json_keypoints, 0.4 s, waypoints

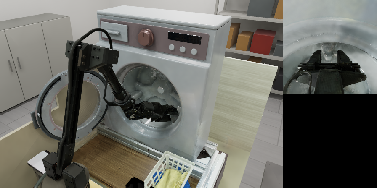R 389 -58 162, 83 -44 -35, -3 59 -80, 35. Camera -186 -326 599, 72 49 -50, 56 -83 0
{"arm": {"points": [290.0, -5.5, 204.4, 390.1, -74.4, 184.1, 388.3, -41.6, 139.6]}}

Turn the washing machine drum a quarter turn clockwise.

{"arm": {"points": [291.7, -6.5, 203.7, 391.4, -70.0, 175.0, 390.7, -44.6, 144.1]}}
